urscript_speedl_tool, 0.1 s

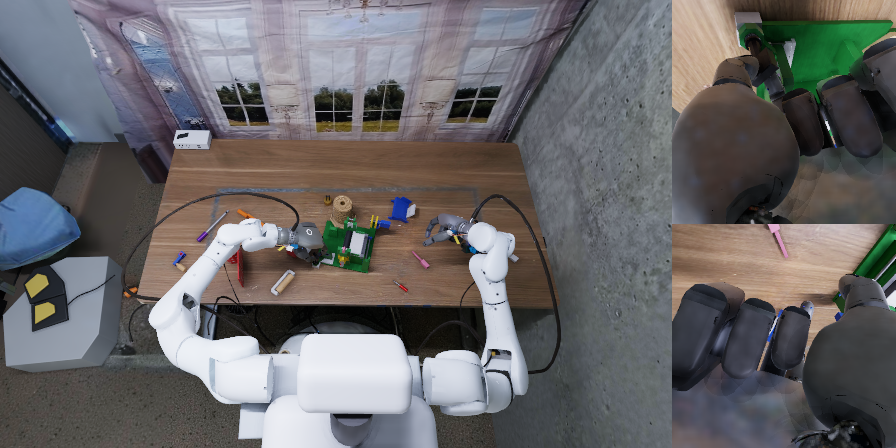R 306 1154 577, -39 90 -21, -38 -37 -85, 31, tips -66 -140 233, -63 -180 234, -26 -135 139, -12 -144 129, 5 -151 122. L -56 1267 564, 1 100 0, 78 -1 63, 7, tips -63 160 215, -64 175 215, -32 147 125, -13 153 117, 9 153 118. Camera 1335, 1 88 48, 100 -1 0

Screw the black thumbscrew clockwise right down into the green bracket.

speedl(in_tool([0.000, 0.000, 0.000, 0.00, 0.00, 0.00]), a=5) # right
rq_move(171) # right
set_thumb([0.000, 0.000, 0.000]) # right
set_index([0.000, 0.000, 0.000]) # right
set_middle([0.000, 0.000, 0.000]) # right
set_ring([0.000, 0.000, 0.000]) # right
set_little([0.000, 0.000, 0.000]) # right
speedl(in_tool([0.000, 0.000, 0.000, 0.00, 0.00, 0.00]), a=5) # left
rq_move(152) # left
set_thumb([-0.052, -0.099, 0.024]) # left
set_index([-0.042, 0.104, 0.023]) # left
set_middle([0.000, 0.000, 0.000]) # left
set_ring([0.000, 0.000, 0.000]) # left
set_little([0.000, 0.000, 0.000]) # left
